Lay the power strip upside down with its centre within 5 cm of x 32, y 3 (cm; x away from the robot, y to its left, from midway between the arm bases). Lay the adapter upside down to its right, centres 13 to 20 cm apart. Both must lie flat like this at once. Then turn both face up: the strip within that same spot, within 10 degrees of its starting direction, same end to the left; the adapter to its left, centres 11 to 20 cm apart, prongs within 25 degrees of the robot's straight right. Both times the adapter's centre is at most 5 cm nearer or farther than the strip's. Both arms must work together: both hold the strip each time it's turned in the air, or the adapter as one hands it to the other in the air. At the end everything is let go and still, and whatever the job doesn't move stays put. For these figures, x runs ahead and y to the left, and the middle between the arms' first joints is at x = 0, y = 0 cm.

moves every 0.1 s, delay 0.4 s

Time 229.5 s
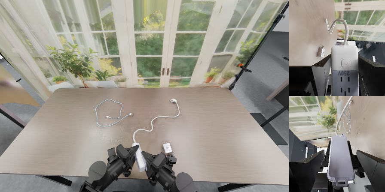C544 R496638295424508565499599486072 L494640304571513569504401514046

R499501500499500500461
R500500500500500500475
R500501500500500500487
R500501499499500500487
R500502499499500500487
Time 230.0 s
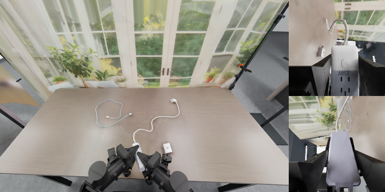C544 R493638295424508564499599486053 L494640303571513569504401514046

L500499500500500499527
L500500500500500499527
L500500500500500499520
hold
hold
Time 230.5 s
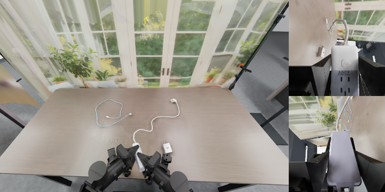C544 R493638295424508564498599486047 L494640304571512569504401514052

hold
hold
hold
L498499498
L495499496
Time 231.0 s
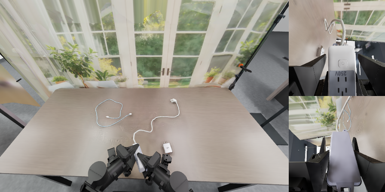C544 R493639295424509564499599485047 L494639304571511569503401513073

L492498493500499500500
L490499490
R500504503504501495490 L489499491
R501508506507502490490 L489499494500498500500
R501511507509502485490 L489498498500497500500
R502512509509503484490 L488498501500496500500
R501513508509503483490 L486497506500495500500
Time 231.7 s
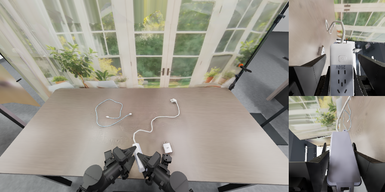C544 R493639295424509564500599486047 L490639300571512570502401514073

R501512509510503483490 L487498507500495500500
R502513509510502482490 L488497507501495500500
R502513508509501482490 L487498507500495500500
R501513508509501482490 L488497507500495500500
R501513509509501482490 L488497507500495500500
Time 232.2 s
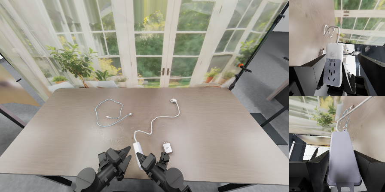C544 R494644299429517568524597500047 L484638301566512574502401515073

R502513509509500481490 L491498506500497500500
R502513509508500481490 L493497505501497500500
R502514508508500481490 L497498502
R502514508507499480490
R502513509507498480490
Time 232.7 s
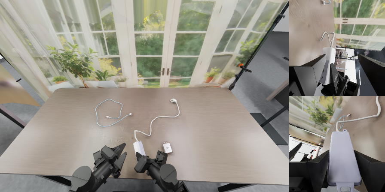C544 R495651302437527572553583515047 L479637304560512579501401515073

R502513509507498480490
R502513508507498480490
R502512508507498480490
R502513508506497480490
R502514508506497480490
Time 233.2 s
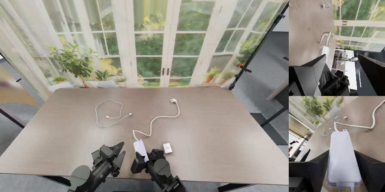C544 R496657307445538575577558527047 L477637305559512580500401514073

R502513508506497480490
R502513508505496480490
R501513507504496483490
R502513506503497485490
R501513504502498490490
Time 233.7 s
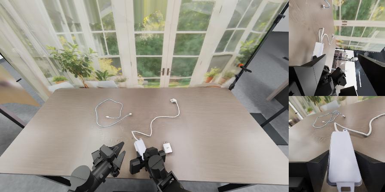C544 R497663310455546576589526537047 L477637305559512580500401514073

R501511503502499494490
R501509501
R500507500
R500504499500500500526
R501503499499500500526
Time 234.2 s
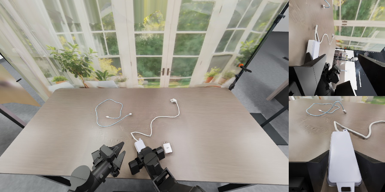C544 R498670313462552577590501543047 L477637305559512580500401514073

R501502499499500500520
hold
R501497497
R502492496
R504488495
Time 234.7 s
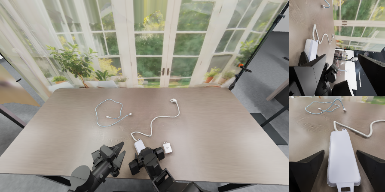C544 R498671313463552577590500543073 L477637305559512580500401514073

R504488493
R504488493
R506492495
R507493497500501500500
R512498498500502499500
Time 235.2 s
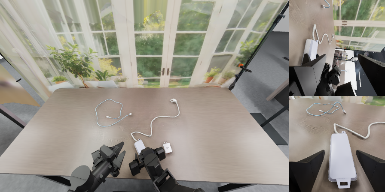C544 R499668312463552577590500543072 L477637305559512580500401514073

R514500499500503500500
R516502500500503500500
R515501500500503500500
R516501501
R515501501500503500500
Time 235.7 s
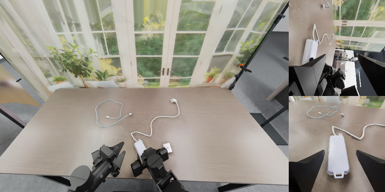C544 R503664310465552578591500541072 L477637305559512580500401514073

R516502500499503499500
R513501500499503499500
R514501500500503500500
R515502500500503500500
R516501501500503500500
